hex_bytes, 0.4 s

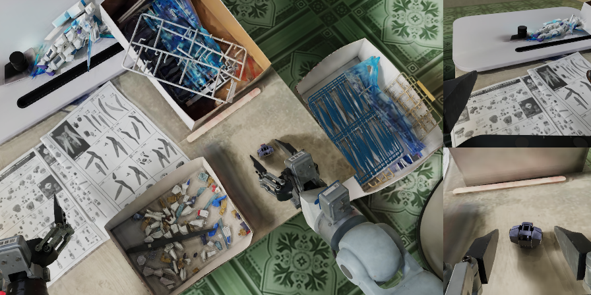R 84 984 338, -50 46 74, 83 1 55, 58. L -323 860 208, -24 26 94, 97 -2 25, 101. Camera 1245, 0 94 33, 100 0 0

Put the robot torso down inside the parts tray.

7FE8038018047E3800D4E800800800800800800000
